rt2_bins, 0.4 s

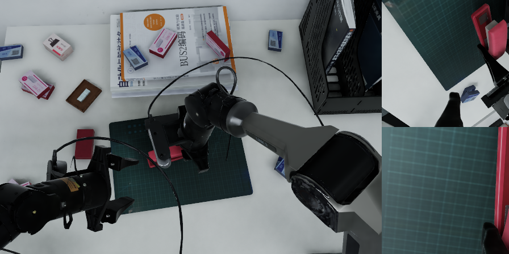R 276 -13 39, -4 17 -99, 96 26 1, 25. L 181 95 156, 34 -53 -77, 85 -17 50, 66. Camera -3 -10 854, 38 -2 -93, -3 -100 0

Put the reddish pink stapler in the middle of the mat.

0 128 128 128 128 128 129 219 130 131 124 155 90 92 102
